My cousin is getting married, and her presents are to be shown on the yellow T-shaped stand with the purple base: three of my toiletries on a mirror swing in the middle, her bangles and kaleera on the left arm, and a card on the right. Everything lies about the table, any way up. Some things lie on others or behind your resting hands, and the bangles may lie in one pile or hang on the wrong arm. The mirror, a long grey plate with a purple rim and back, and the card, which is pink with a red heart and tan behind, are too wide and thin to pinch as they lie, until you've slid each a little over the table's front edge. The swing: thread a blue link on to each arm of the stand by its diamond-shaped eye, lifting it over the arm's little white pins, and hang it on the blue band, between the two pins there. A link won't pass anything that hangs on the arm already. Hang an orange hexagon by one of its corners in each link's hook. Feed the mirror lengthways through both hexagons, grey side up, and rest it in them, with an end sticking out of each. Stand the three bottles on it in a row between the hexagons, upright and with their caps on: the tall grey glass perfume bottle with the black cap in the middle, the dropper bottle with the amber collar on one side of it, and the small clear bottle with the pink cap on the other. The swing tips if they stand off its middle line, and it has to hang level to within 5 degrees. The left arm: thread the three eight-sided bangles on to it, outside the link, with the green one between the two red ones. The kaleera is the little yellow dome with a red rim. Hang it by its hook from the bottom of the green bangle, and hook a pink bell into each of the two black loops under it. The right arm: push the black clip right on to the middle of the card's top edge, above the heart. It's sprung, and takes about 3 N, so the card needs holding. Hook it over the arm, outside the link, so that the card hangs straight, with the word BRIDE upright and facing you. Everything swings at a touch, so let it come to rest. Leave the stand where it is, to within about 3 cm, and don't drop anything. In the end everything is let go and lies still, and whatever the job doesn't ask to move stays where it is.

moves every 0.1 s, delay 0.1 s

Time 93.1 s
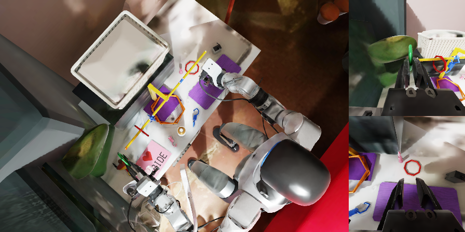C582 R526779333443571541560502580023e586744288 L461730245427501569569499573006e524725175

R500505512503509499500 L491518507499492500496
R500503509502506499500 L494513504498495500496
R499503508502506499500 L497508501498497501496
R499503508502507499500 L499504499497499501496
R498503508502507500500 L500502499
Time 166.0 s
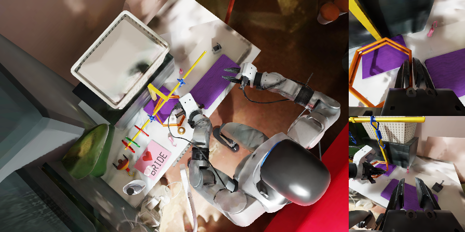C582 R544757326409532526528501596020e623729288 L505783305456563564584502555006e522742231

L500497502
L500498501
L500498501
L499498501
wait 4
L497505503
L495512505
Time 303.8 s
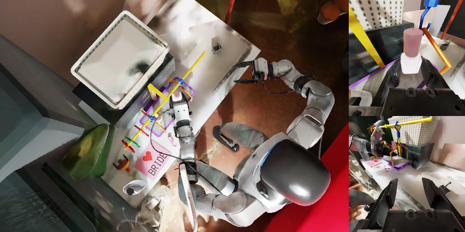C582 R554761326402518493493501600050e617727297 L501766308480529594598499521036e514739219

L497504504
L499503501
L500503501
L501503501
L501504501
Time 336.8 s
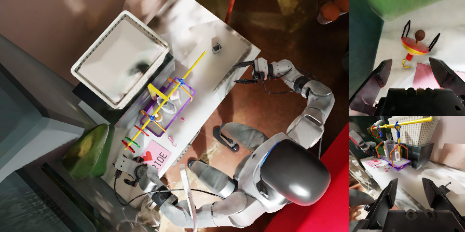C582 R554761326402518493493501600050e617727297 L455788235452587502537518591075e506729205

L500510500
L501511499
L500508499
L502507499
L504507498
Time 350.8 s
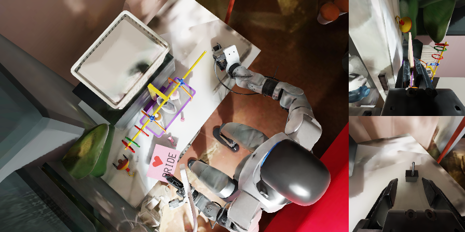C582 R544783357457550575587501549050e598736299 L491782231420500560499400500005e558747191

R500511516
R500510513
R502507507
R503504503
R502500501500500500460
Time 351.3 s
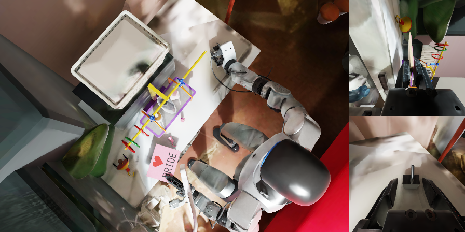C582 R543787362459549577589501547050e588737299 L491782232420500560499400500005e558747191

R500500500500500500460
R500500500500500500465
R500500500500500500469
R500500500500500500469
R500500499500500500469
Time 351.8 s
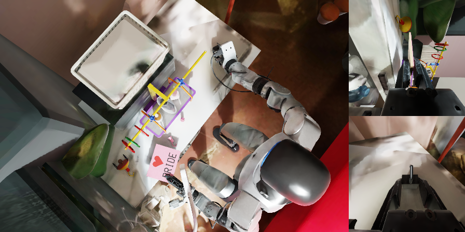C582 R543787362459549577589501546032e589737299 L491782232420500560499400500005e559747191

R500492499
R499484499
R498477499
R497475498
R498483498
R498493498
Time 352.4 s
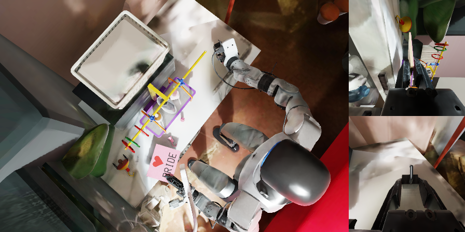C582 R543779362459549577588501547032e594735301 L491782232420500560499400500005e559747191

hold
R502499501
R502499501
R502499501
R502499502
R502499501
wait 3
R501499501
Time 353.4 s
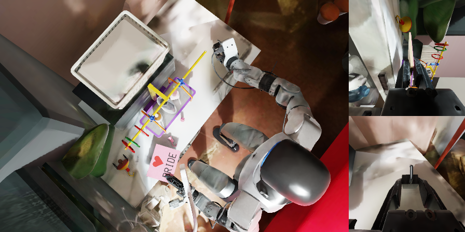C582 R543778362459549577588501547032e596734301 L491782232420500560499400500005e559747191

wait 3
R501498492498496502490 L509496503495502504497
R501496484495492505490 L518492506491504508497
R499493478494489507490 L524488509488506512497
R495491475493488509490 L524486511488507513497
R495491475493488509490 L521487510489506512497
R495491476493488510490 L517489510491506510497
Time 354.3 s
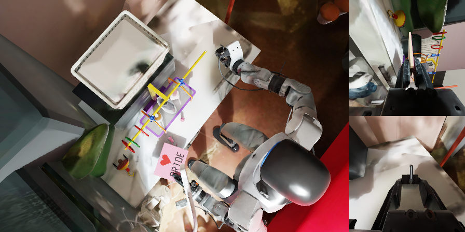C582 R545777355447551567582511556032e604733300 L499779233422499563510401512005e565745190

R496490475493488510490 L515490509491505510497
R497489474493488510490 L515491509491505511497
R496488473492487510490 L515491509491506512497
R495488473492487510490 L514491509491506512497
R495488473492488509490 L514491509490506513497
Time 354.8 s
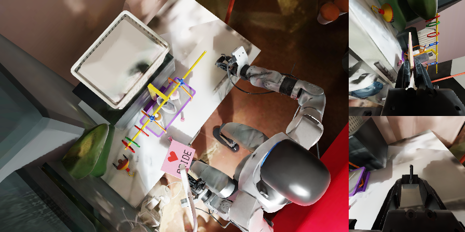C582 R544774343429550550568528568032e613730298 L505775236427497568526406524005e569742190

R496489473492488509490 L514491510489506514497
R495489473492488508490 L514491511489507516496
R494489473492489508490 L514491511489507516497
R493489473493489508490 L514491511488507517497
R494489473492489507490 L514491511487507518497
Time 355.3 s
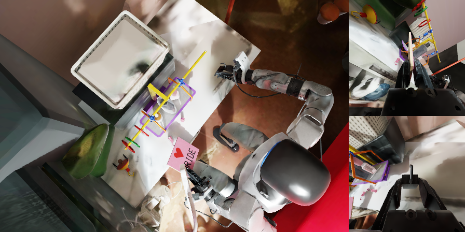C582 R542769331416546530551543575032e617727297 L510771239433493574547419535005e571741190

R493489472492489507490 L513490512487508519496
R492488470491488507490 L513490512487508520496
R491488468491488507490 L513490512488508520496
R492488467490487507490 L512490511488508519497
R492488466490487507490 L512491511488508518497
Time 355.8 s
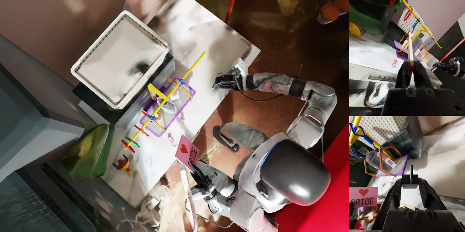C582 R538764318408539509532556577032e619725297 L514766243443490581570443542005e572741190

R492489466490487507490 L511492511489507518497
R492490469491488506490 L511492511489507518497
R492491473491489505490 L511493510490507517497
R492491474491489505490 L510492510491506516497
R492492475491489505490 L510493509491505516497
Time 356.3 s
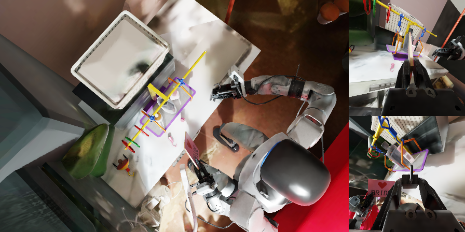C582 R534760306406531488512567573032e618726298 L518763247453489588585469541005e572741190

R491492476491489505490 L509493508492505516497
R490493478491489505490 L509493508493505515497e497499496
R490495480490489504490 L509493508494505514496e497499496
R490496480490489504490 L509493509495505513497
R489496481490488504490 L509493509495505512497
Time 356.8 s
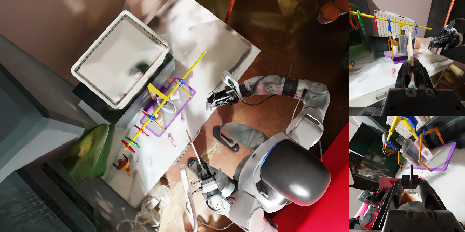C582 R529756296408521468495575566032e613728300 L521760249461490592592493538005e572741189

R488496481490488504490 L509493509495504513496
R488496483490488503490 L509491510495504515497
R489497485490488503490 L510491510495505516497
R490498486490489502490 L511491510495506516497
R490498487491489502490 L511491510495505517497
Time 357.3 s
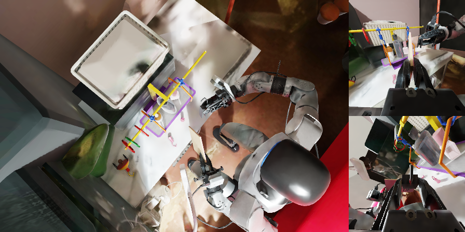C582 R523753289414510450478581554032e604730302 L524756253470490595594515532005e572741190

R491498488492490502490 L507494507497503511497
R491498490493492502490 L504496504499502506497
R493499492494493501490 L502499502
R496499495496496501490 L502499502
R496499495496496501490 L502500501
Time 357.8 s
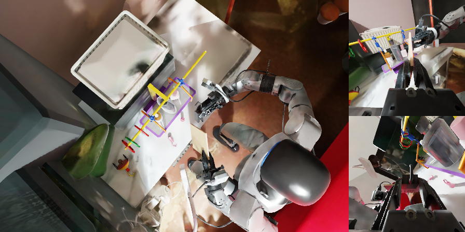C582 R520752285421503438470585543032e596732303 L526754255474489596592527528005e572741191

R495497494496495502490
R494497493495494502490
R494497493495495502490
R496498495496497501490 L501500501
R498498497 L501500501
